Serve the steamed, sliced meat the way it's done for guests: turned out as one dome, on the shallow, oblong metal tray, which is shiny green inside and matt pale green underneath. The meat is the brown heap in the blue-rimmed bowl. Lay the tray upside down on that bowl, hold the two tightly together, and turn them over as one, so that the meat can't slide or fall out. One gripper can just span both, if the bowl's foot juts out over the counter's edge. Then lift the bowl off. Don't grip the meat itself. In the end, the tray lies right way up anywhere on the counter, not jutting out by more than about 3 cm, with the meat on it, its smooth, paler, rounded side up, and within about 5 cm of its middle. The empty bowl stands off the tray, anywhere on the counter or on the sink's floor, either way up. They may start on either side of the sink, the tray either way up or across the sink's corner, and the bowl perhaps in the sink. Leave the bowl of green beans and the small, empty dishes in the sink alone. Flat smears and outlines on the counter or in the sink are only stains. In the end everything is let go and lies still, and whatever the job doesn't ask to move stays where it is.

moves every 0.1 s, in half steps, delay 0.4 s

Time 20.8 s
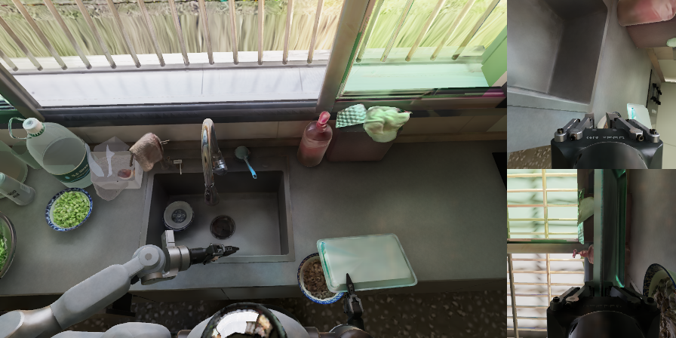C565 R567781285490492599499600507013e589715158 L480784307580555526551416520020e351716233

R446522466518486503490
R450522468514488503490e474548502
R471514482508492503490e474532498
R479510486508494503490
R475506484510494503490
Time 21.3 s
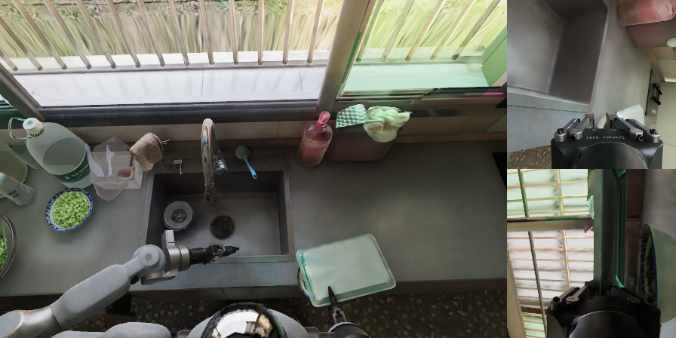C565 R551787275476477594494597523013e586728160 L480784307580555526551416520020e351716233

R473508486510494503490
R479504488508494503490
R485502491506496502490
R487502491506498502490e484512499
R490500493504498500490e482512497
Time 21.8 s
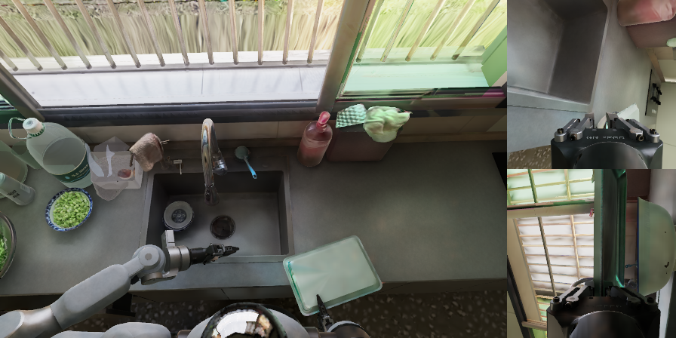C565 R545790271471471591491596528013e582734160 L480784307580555526551416520020e351716233

R494498496504498500490
R494498496
R492498495504498502490
R490498495
R494498498504498500490
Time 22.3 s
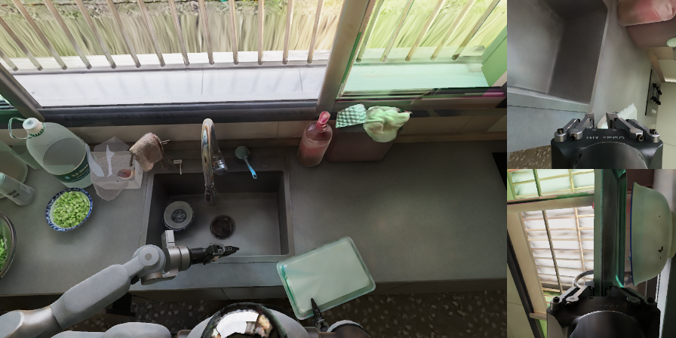C565 R542791269468468589489595530013e580738161 L480784307580555526551416520020e351716233

R496496498
R500494500
R500494500
R500494500
R500494500
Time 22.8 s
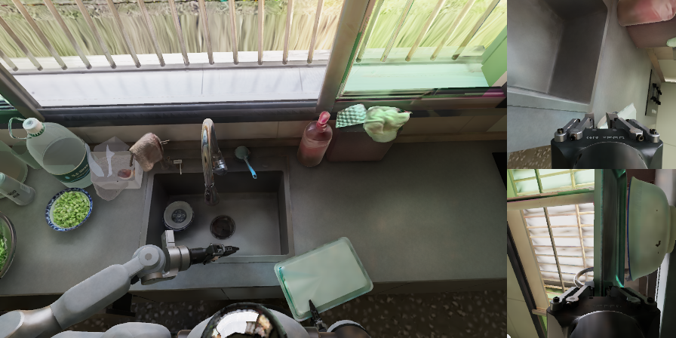C565 R540792268467466588488594532013e580739161 L480784307580555526551416520020e351716233

R500496502
hold
hold
hold
R500512500
R500522502
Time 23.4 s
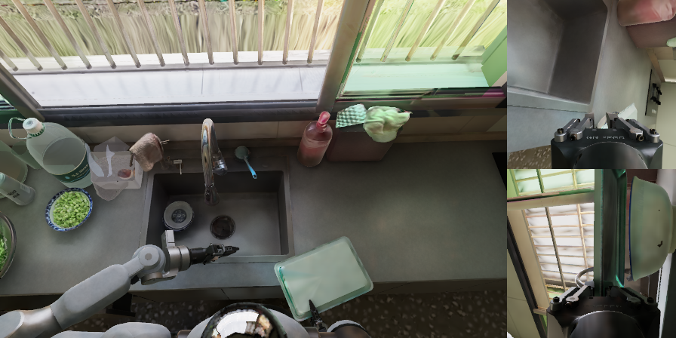C565 R540792268467465588488594533013e579740162 L480784307580555526551416520020e351716233

R500528502496500500490
R498516500
R498514500
R500516500
R500516500
R500510500
R498510500
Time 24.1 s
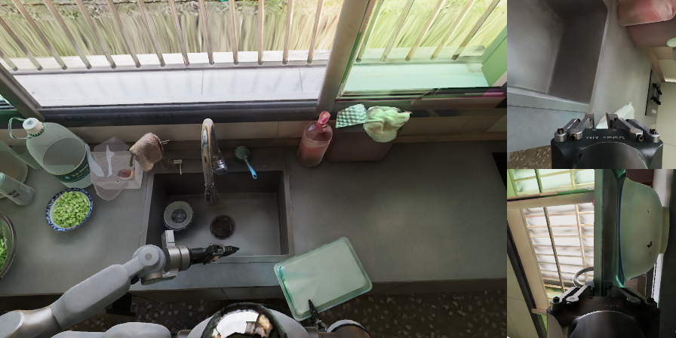C565 R540795268467466588489594532013e579742163 L480784307580555526551416520020e351716233

R498510498
R500512498
R500512500
R500508500
hold
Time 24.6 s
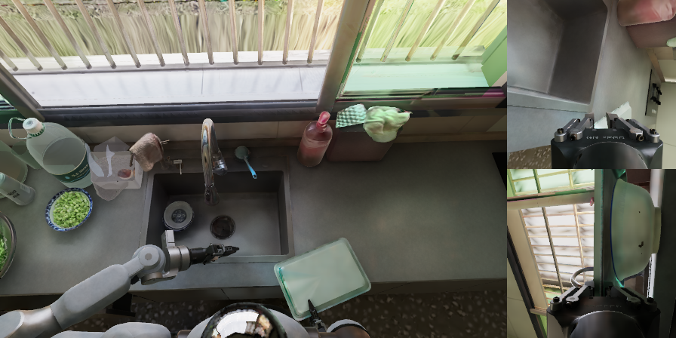C565 R540798268467466588489594532013e578744163 L480784307580555526551416520020e351716233

hold
hold
R498502498500500500540
R498502498500500500540
R500504500498500500540
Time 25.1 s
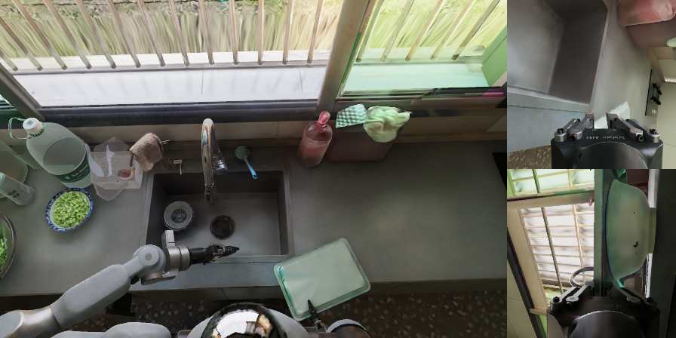C565 R540799269467466588489594532013e578745164 L480784307580555526551416520020e351716233

R500504500498500500540
R500504498498500500540
R500502498500500500539
R508518499490510499524
R516532499480520497511
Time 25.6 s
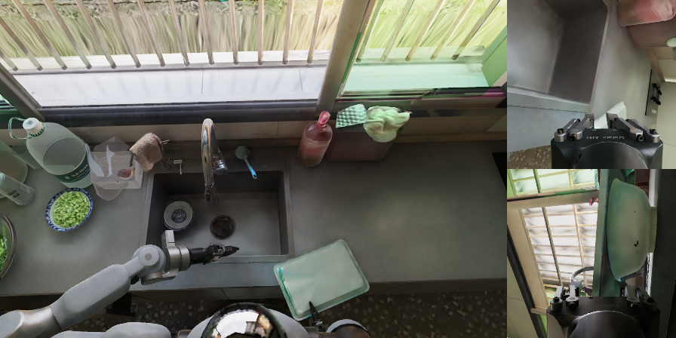C565 R540799268467466588489594532070e577745163 L480784307580555526551416520020e351716233

R520536498476524494500
R524532500476522496500
R532524500478522496500
R534516499482520497500
R528510498488514497500
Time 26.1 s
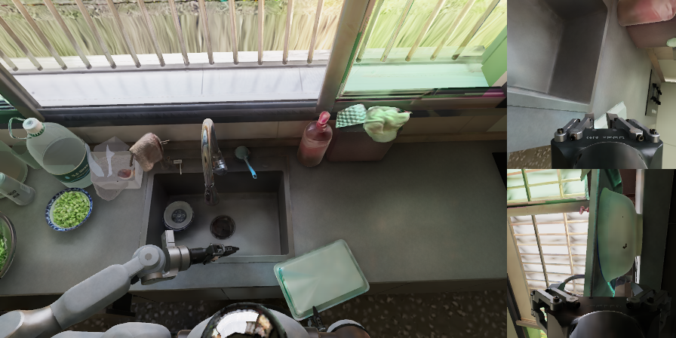C565 R542805268476478595494597522101e574742161 L480784307580555526551416520020e351716233

R524506500490510497500e514482497
R524506502492508497500e522484500
R514502499494504498500
R514502499494506500500
R514502499494504500500
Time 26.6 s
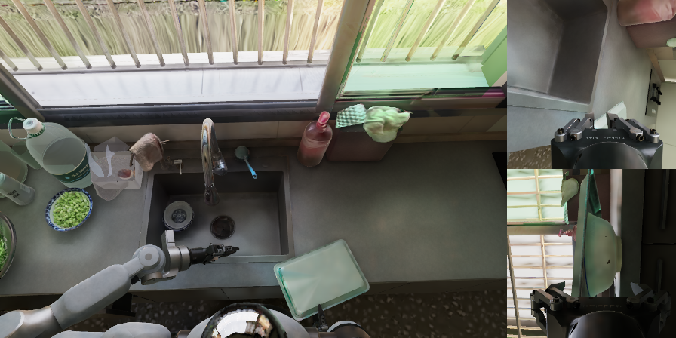C565 R550810269491493599498600507101e570736156 L480784307580555526551416520020e351716233

R512502501496504498500e514492501
R512502501496504498500e516494503
R506502500496502500500
R508502499496504500500
R506500498
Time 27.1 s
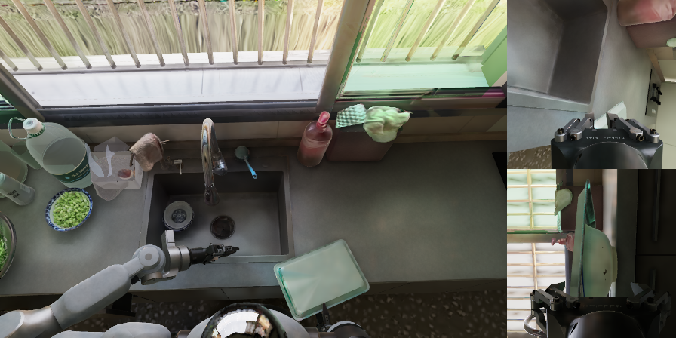C565 R554811268495498600500600502101e572733156 L480784307580555526551416520020e351716233

hold
Re508502503
Re508502505
hold
hold
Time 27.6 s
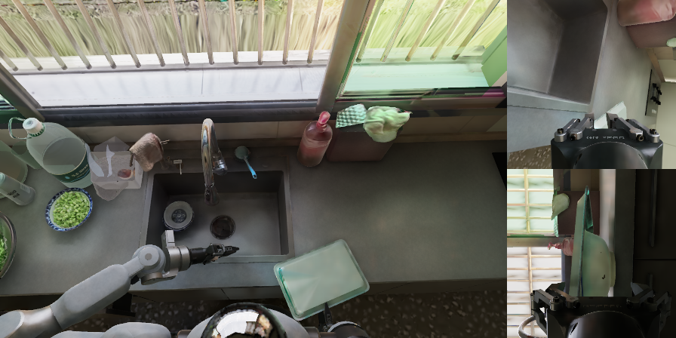C565 R555811268497500600500600500101e574732156 L480784307580555526551416520020e351716233

hold
R501500518
R499500536
R499498542
R499498536
R500498528
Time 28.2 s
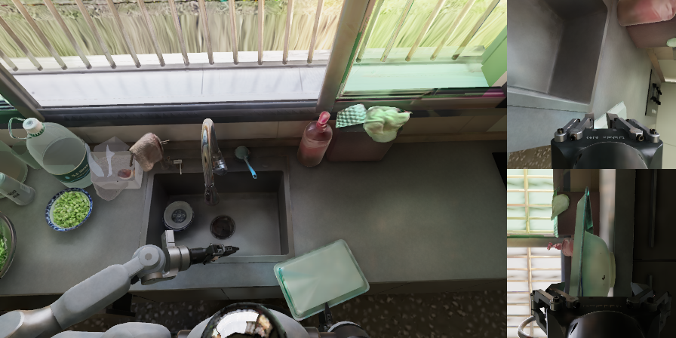C565 R555811269498501600500600499101e575732156 L480784307580555526551416520020e351716233

R501498516
R501500514
R503502514e513510509
R503500516e515510511
R499500514
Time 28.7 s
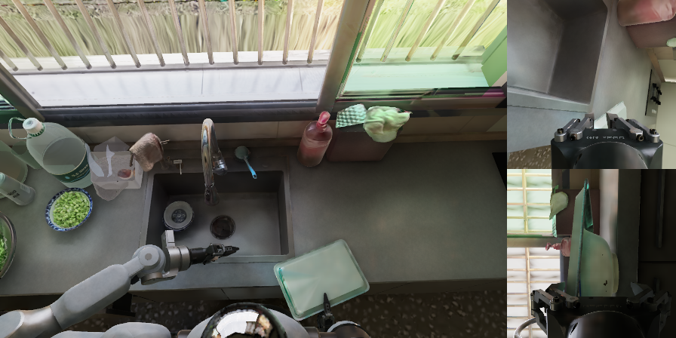C565 R555811277497500600500600500101e576735158 L480784307580555526551416520020e351716233

R499500512
R499500512
R499500512
R499500508
hold
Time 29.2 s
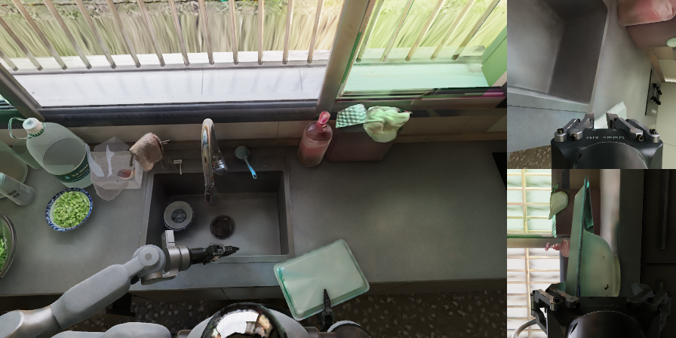C565 R555811280498500600500600500101e577737159 L480784307580555526551416520020e351716233

hold
hold
hold
R500502500502500500460
R500500500502500500460
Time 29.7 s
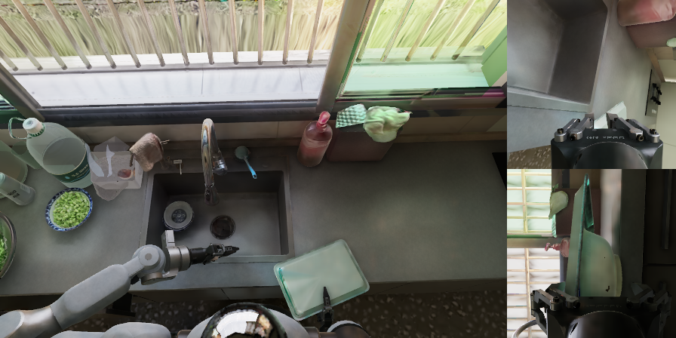C565 R555811281498500600500600500101e577737159 L480784307580555526551416520020e351716233

R500500500500500500460
R500504500498500500460
R500500500500500500460
R500500498500500500460
R500500498500498500460
R500478498
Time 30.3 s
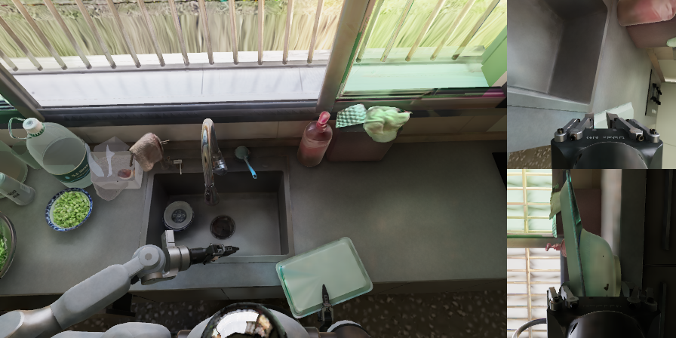C565 R555811282498500600500600500072e577737160 L480784307580555526551416520020e351716233

R500454498
R499430512
R500414528
R505400538508496501490
R513396543508490501490e534448499
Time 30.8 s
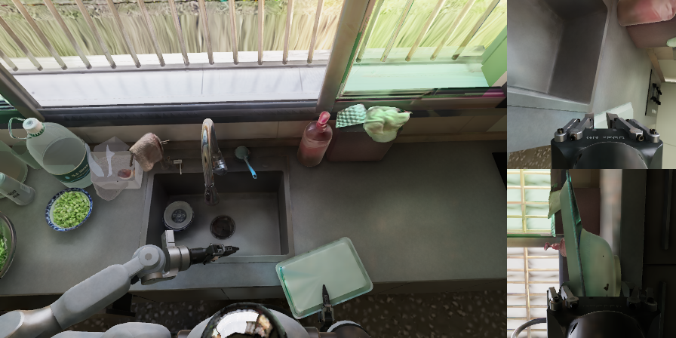C565 R555809280497503600500600497071e579734159 L480784307580555526551416520020e351716233

R519392546508486501490
R523390546508484499490
R523390544506482498490
R521390544506480500490
R508424529513486461490
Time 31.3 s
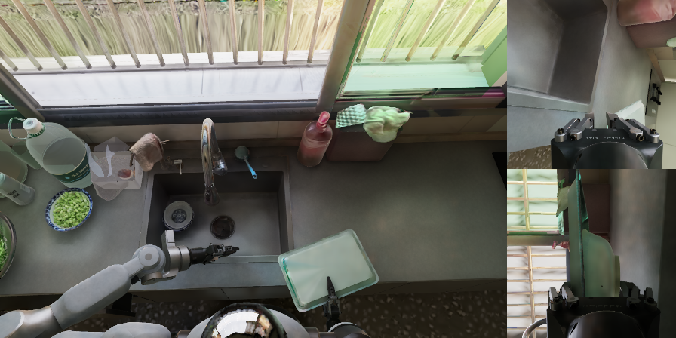C565 R558791287492503600500600497070e586721158 L480784307580555526551416520020e351716233

R497460514522494419490e479498486
R500482506523500411490e464512477
R505480508525502412490
R501480508525500410490
R500480506525500410490e424528464
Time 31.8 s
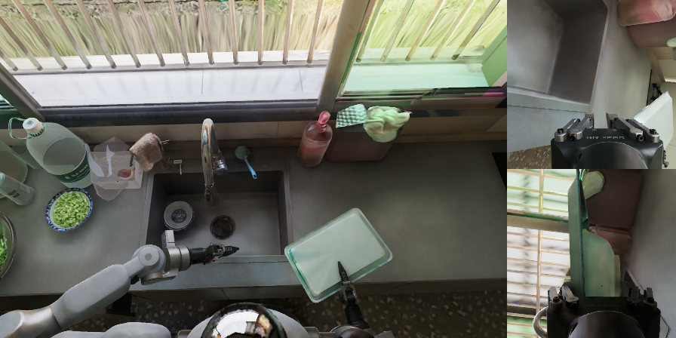C565 R562776294479503598529596503070e594709161 L480784307580555526551416520020e351716233

R502478506525500410490e391540454
R509480509525502412490
R509476511525502412460
R505478510525502410460e397542482
R508486507523502409460
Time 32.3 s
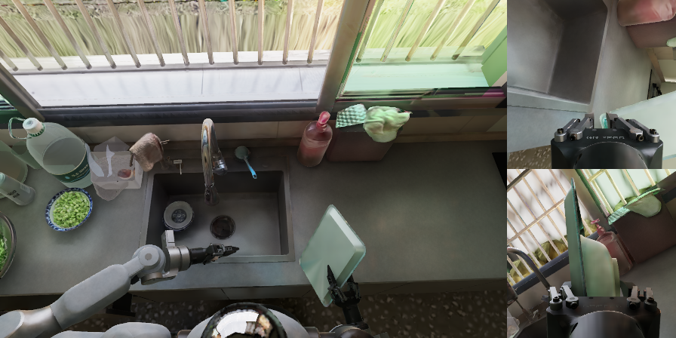C565 R561776293479503598590539518069e580714154 L480784307580555526551416520020e351716233

R512486505523502411490
R512478507525502412490e401544505
R509474511527502410490e452522504
R501472508527500412490
R497470508527498410490
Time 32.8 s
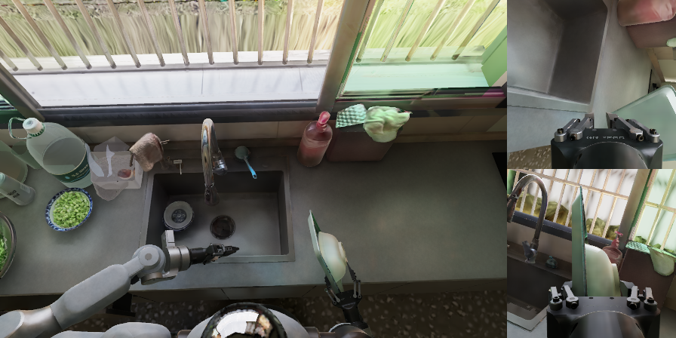C565 R561777294479504598587455521068e555723149 L480784307580555526551416520020e351716233

R499474508527500406490e508496499
R497474508527498406490e514494499
R508496495518494447490
R529522484509492489490
R540538481504492500490e600496507
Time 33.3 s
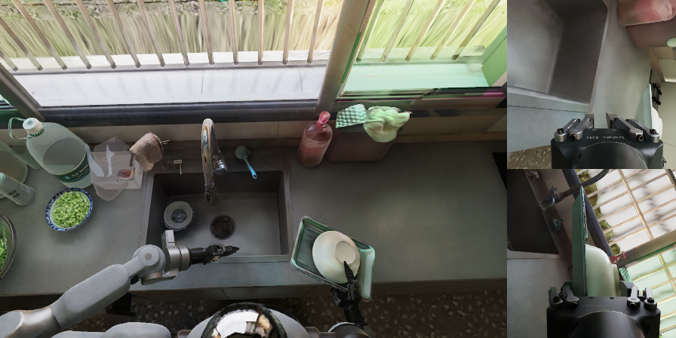C565 R563776294482504598522403508068e547727150 L480784307580555526551416520020e351716233

R540538481504492500490e616488511
R534542478502488500490
R534542480502490500490
R537538483504492500490e578504524
R541538483504492500490e584504528
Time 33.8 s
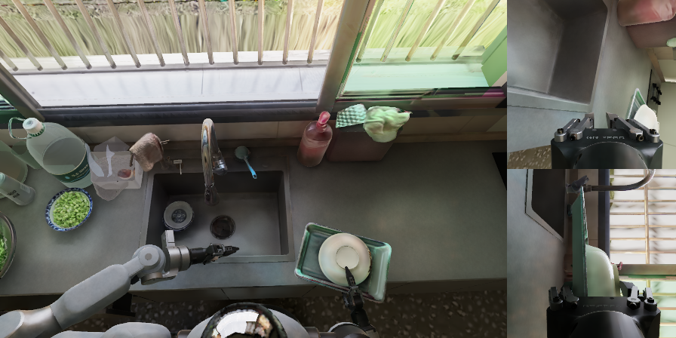C565 R570783290476501597499400501068e559727151 L480784307580555526551416520020e351716233

R536540481502490500490
R531540484504492502490
R527532492504496502490
R522530496504496500490e538516525
R512510499e535506519
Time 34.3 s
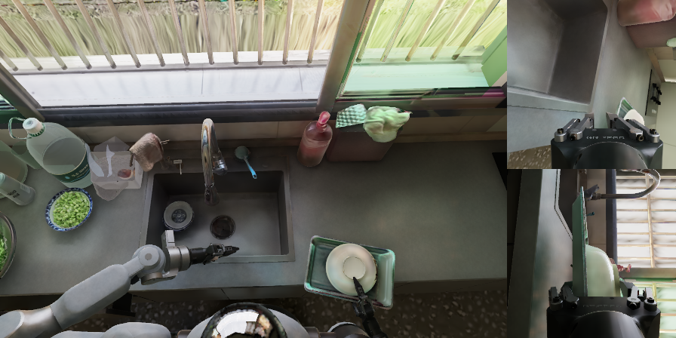C565 R578797283468502595499400502068e578728156 L480784307580555526551416520020e351716233

R506508504
R503508508
R503508510
R503502508
R501498508
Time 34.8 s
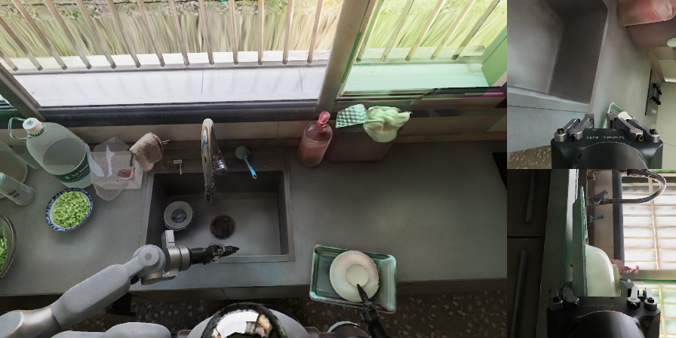C565 R582807280465502594499400502068e585732161 L480784307580555526551416520020e351716233

R501494508
R501496508e514502507
R501498508e513502509
R499500508
R500500506
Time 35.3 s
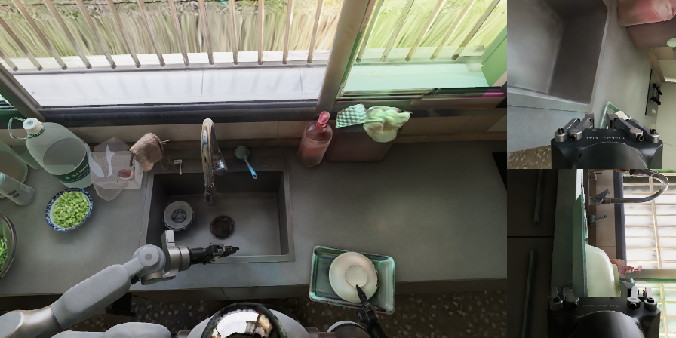C565 R583810281465502594500400502068e586735162 L480784307580555526551416520020e351716233

R502500506
R502498506
R500496506
R500494504
R500494504
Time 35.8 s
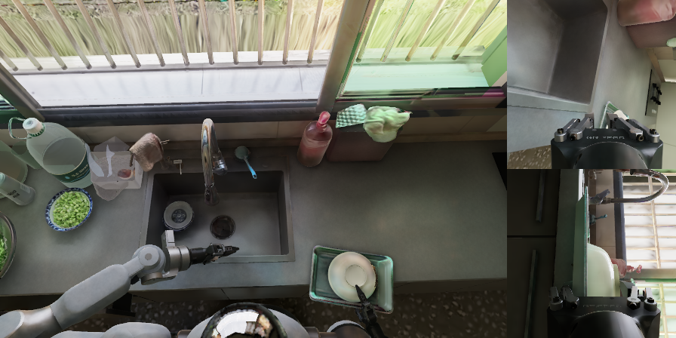C565 R583811281465501594500400501068e587736163 L480784307580555526551416520020e351716233

R500494504
R500494504
R500496504
R500496504
R500496504
R500496502
hold
R500500502500500500525
R500502502500500500525
R500504502500500502522
R500514496498500500507
R501516464494504502500
R499516434490510505500
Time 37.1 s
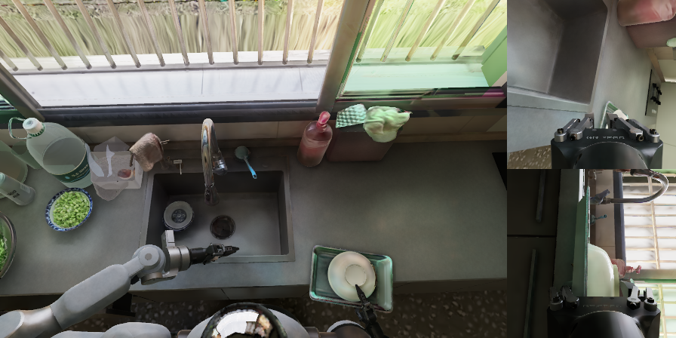C565 R583810282465499594500400499085e586736163 L480784307580555526551416520020e351716233

R500516442490508505500
R498514444490506503500
R499512432490508503500
R500516442490508503500
R500518452484510505500
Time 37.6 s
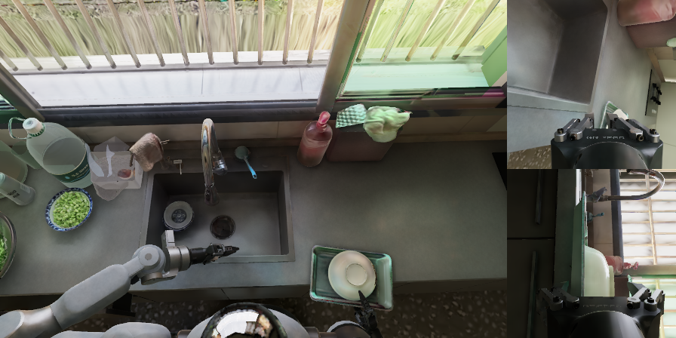C565 R583810275469500595502400501092e584733161 L480784307580555526551416520020e351716233

R500518452480512504500
R498522450469514506500
R499524464465516507500
R496518470465516507500
R494518469465516507500e491426485
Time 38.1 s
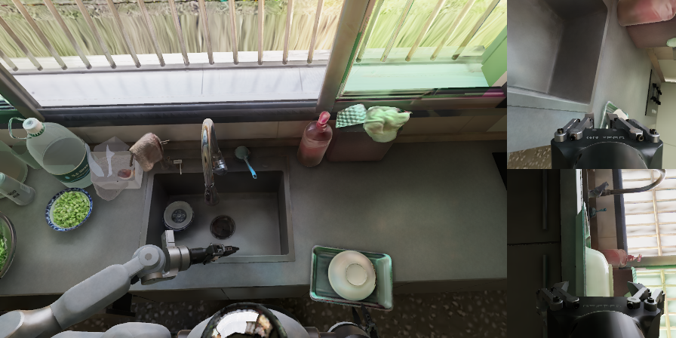C565 R584812263478510597506401511092e578723155 L480784307580555526551416520020e351716233

R496518470465516505500e497426492
R490522469463514507500
R492520469465516507500
R494516469465516505500
R494510477477530544500
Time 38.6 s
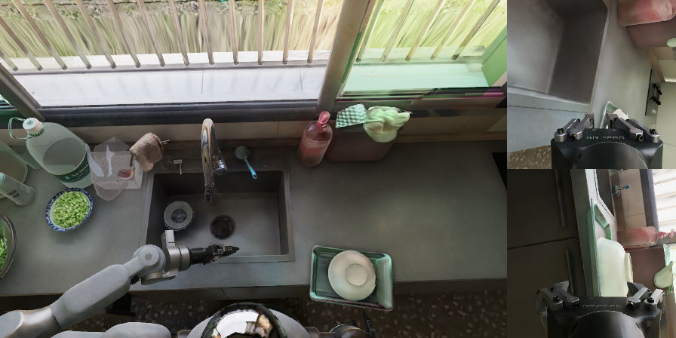C565 R585816258491534594514407535092e574709151 L480784307580555526551416520020e351716233

R495504488490548579500
R495508488493552588500
R489510485495550590500
R487510485495550590500
R487512485493550590500
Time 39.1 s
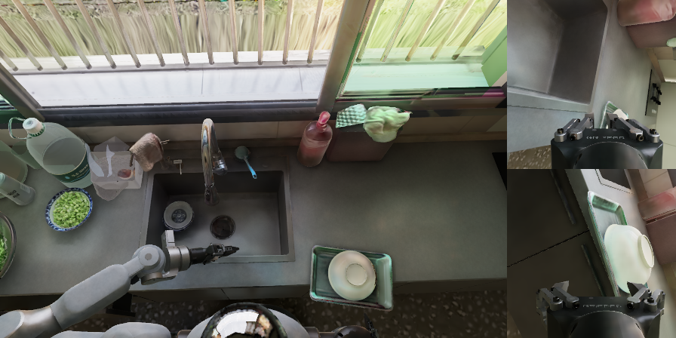C565 R585818254500551586562433541092e576697151 L480784307580555526551416520020e351716233

R485510491495534568500
R484508499497520544500e494506498
R488508521497508520500e460522477
R497502544
R494496558
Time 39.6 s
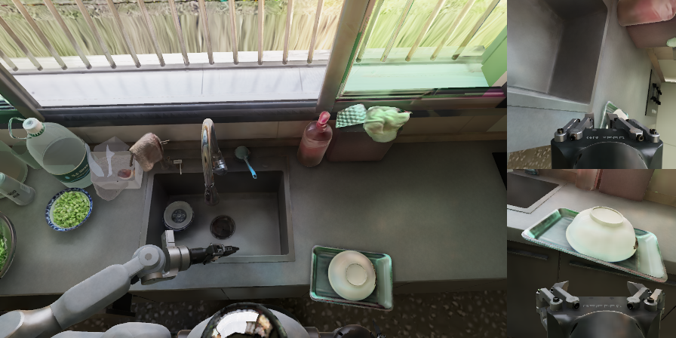C565 R585818255499552586599491506092e585696155 L480784307580555526551416520020e351716233

R494498554e484536493
R494500554e483540491
R496498556
R492496560
R492496560
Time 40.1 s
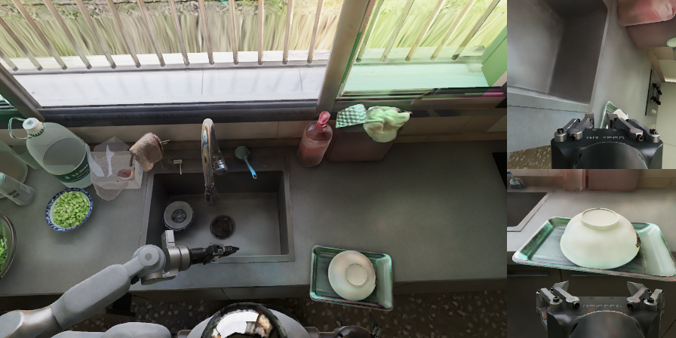C565 R584819266499554584600499502092e585702155 L480784307580555526551416520020e351716233

R492496558
R492496558e507544509
R495490512e488506495
R497482466
R497460456504498502500
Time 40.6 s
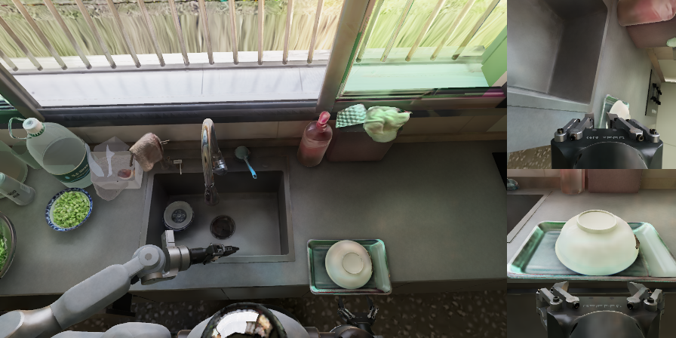C565 R584819279499554584600499502092e585709155 L480784307580555526551416520020e351716233

R496436476508498501500
R493434518510498501500e467476485
R487444545508498501500e473508488
R488458549508500501500
R489474533506500500500
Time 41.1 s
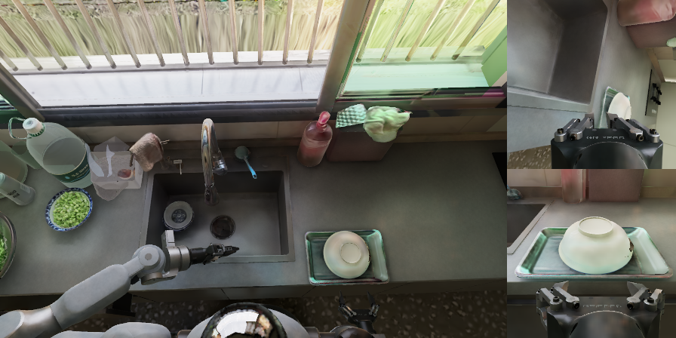C565 R584810279498549587600499502092e582707154 L480784307580555526551416520020e351716233

R495488520
R495492516502498502500
R493494514e488518497
R493498510e484518495
R495498508
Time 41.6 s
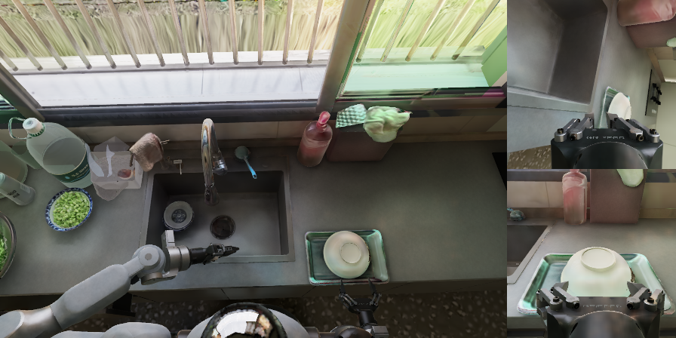C565 R582800288499544590600499502092e579708152 L480784307580555526551416520020e351716233

R496498504502498500500
R496500504
R496500504
R496502504
R496502500
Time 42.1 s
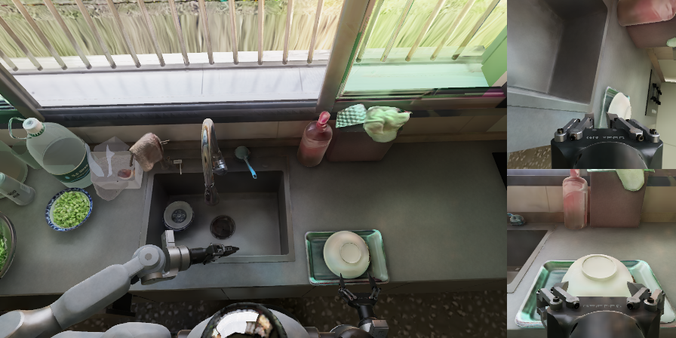C565 R581798292498542591600500502092e578711152 L480784307580555526551416520020e351716233

R496504496
R496506494
R498506494
R498506494
R498506496
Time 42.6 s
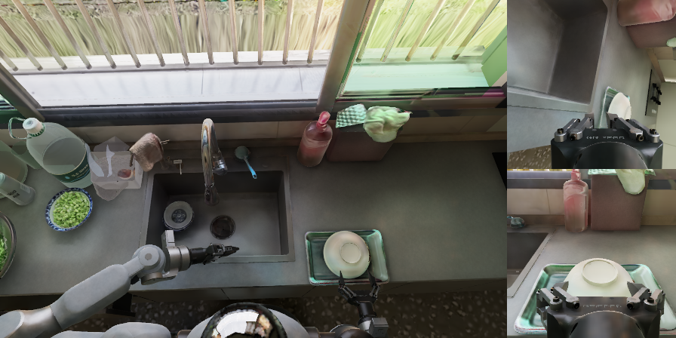C565 R581797293498542591600500503092e578711153 L480784307580555526551416520020e351716233

R498504496
R498502498
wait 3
R502506522500500500510
R505512544500500500510
R508510559502500500507
R506510551
R505506538
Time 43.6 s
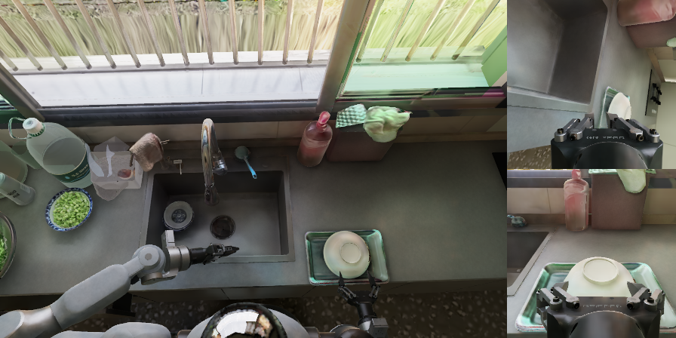C565 R581798294497543590600500503094e580714153 L480784307580555526551416520020e351716233

R504506530
R504508526
R504508524
R503506518
R501504516
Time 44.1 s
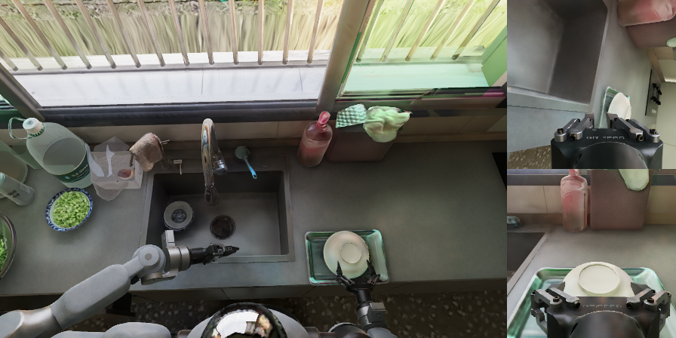C565 R582801304497543590600500503101e585724158 L480784307580555526551416520020e351716233

R501504512
R501504512
R501504510
R501504512
R503504510
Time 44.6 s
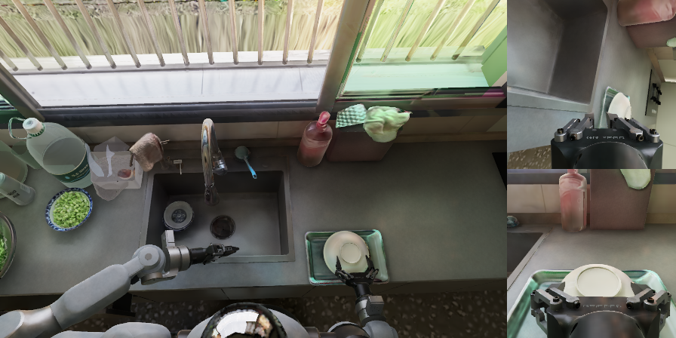C565 R582803309497542591600500503101e587728160 L480784307580555526551416520020e351716233

R504502506
hold
hold
hold
R500500502500500500460
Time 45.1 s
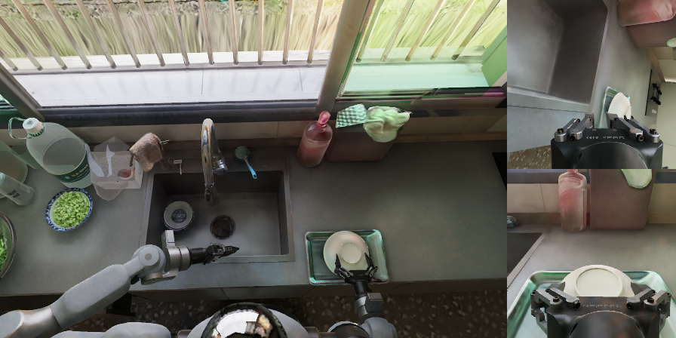C565 R582804310497542591600500503101e588730162 L480784307580555526551416520020e351716233

R500500502500500500460
R500500500500500500460
R500500500500500500460
R500500500500500500460
R500500500500500500460
R500472500
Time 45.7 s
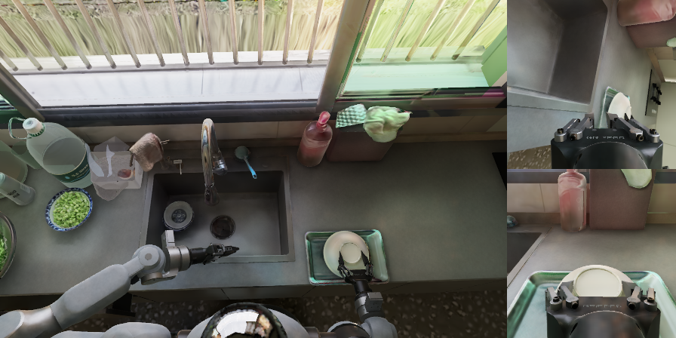C565 R582804311497542591600500503076e588731162 L480784307580555526551416520020e351716233

R500446500
R498424504
R496420504
R496442532
R493464562500500498490
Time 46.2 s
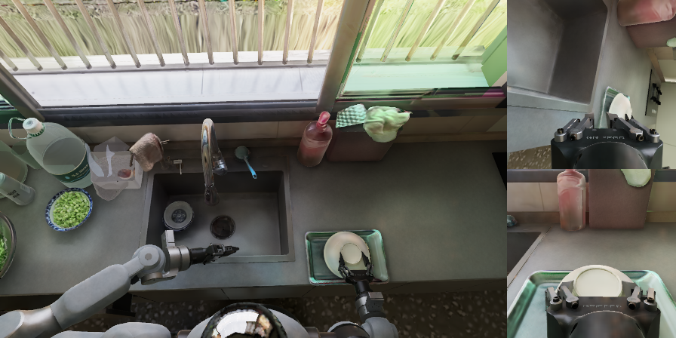C565 R583800310497544590600500503076e589729162 L480784307580555526551416520020e351716233

R496474558
R490478559504498500490
R495492568500498500490
R496488580500498500490
R496488552
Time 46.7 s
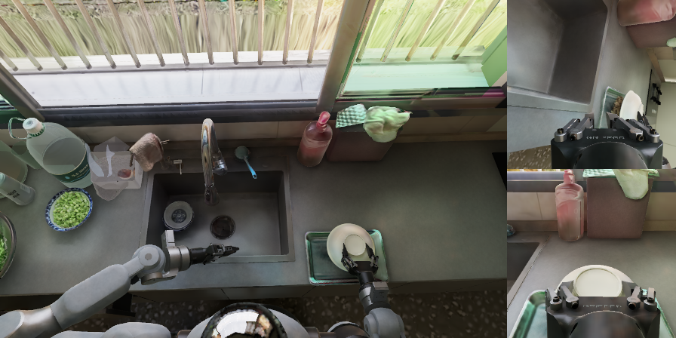C565 R583790318498544590600500502076e592730165 L480784307580555526551416520020e351716233

R496488554
R497496566498500500490
R498490580
R496486554
R498490552500500498490
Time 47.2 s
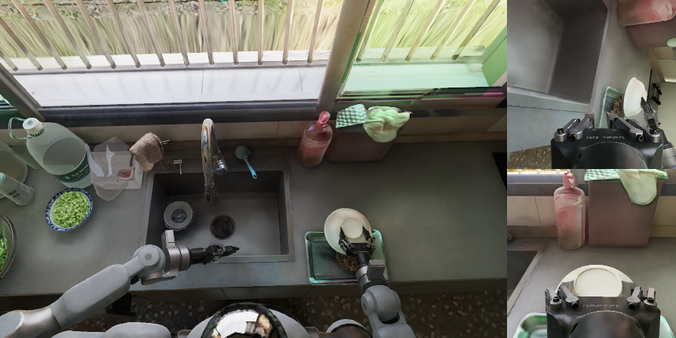C565 R582791331498547588600501502076e601742178 L480784307580555526551416520020e351716233

R497496564e544512580
R498486582502498500490e553506594
R498490552
R500490552500500498490
R497496564e532500581
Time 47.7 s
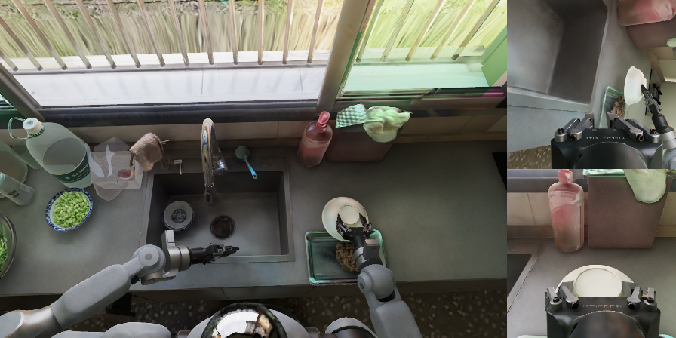C565 R581791348498550587600501502076e608750195 L480784307580555526551416520020e351716233

R498488582500500500490e539494595
R502490552
R502512532
R500538524498500498490e512494533
R498544522e513492535
